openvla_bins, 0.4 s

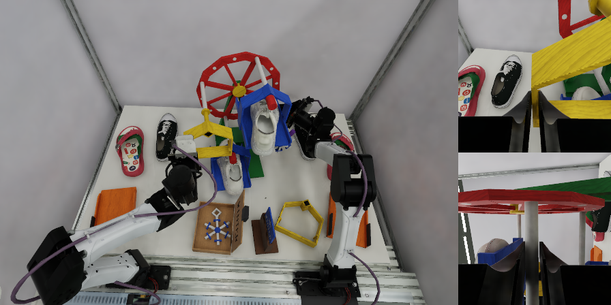R 166 -166 944, -77 -59 23, -20 58 79, 14. L -137 -18 803, -13 -83 54, 99 -9 10, 5. Camera 931, 3 -57 -82

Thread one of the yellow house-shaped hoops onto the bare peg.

128 128 128 128 128 128 0 127 121 133 128 128 128 0
